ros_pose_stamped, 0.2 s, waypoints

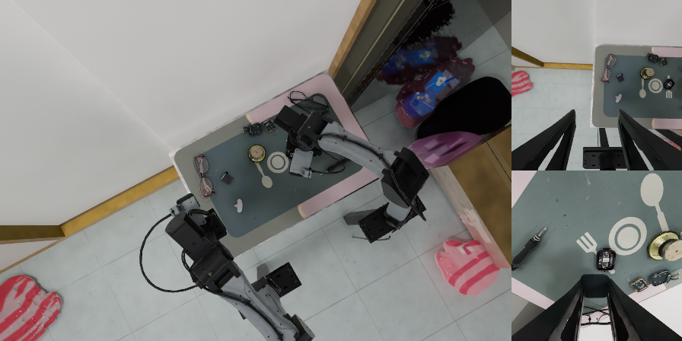R 324 -81 72, 0 2 -100, 64 77 2, 33. L 275 278 250, 47 -1 -88, 2 -100 1, 58. Camera 193 158 1288, 11 -7 -99, -50 -86 0
right_pose: {position: {x: 0.3239, y: -0.0812, z: 0.0720}, orientation: {x: -0.340, y: -0.940, z: -0.008, w: 0.000}}
right_gripper: {position: 0.0331}
left_pose: {position: {x: 0.2748, y: 0.2777, z: 0.2502}, orientation: {x: 0.970, y: 0.010, z: 0.242, w: 0.005}}
left_gripper: {position: 0.0580}

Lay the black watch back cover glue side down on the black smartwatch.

right_pose: {position: {x: 0.3273, y: -0.0716, z: 0.0482}, orientation: {x: -0.352, y: -0.936, z: 0.000, w: 0.003}}
right_gripper: {position: 0.0292}
left_gripper: {position: 0.0589}
